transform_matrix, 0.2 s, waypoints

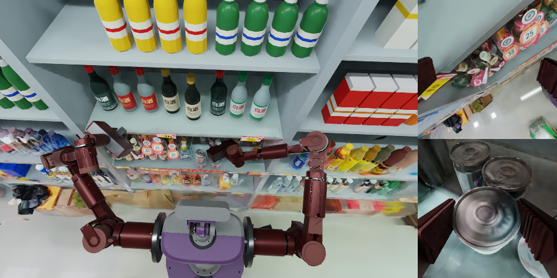R 552 -27 73, 69 42 -59, 52 -86 0, 52. L 378 373 381, 57 0 -82, -52 -77 -37, 92. Camera -116 -22 1194, 53 2 -85, 5 -100 1
right matrix: 0.504 0.516 0.692 0.552 0.304 -0.857 0.417 -0.027 0.808 0.000 -0.589 0.073; gripper: 0.052
left matrix: 0.634 -0.521 0.571 0.378 -0.637 -0.771 0.003 0.373 0.439 -0.366 -0.821 0.381; gripper: 0.092

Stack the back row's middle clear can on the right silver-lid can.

right matrix: 0.503 0.517 0.693 0.552 0.305 -0.856 0.418 -0.027 0.809 0.001 -0.588 0.073; gripper: 0.043
left matrix: 0.634 -0.521 0.571 0.378 -0.637 -0.771 0.004 0.373 0.438 -0.366 -0.821 0.381
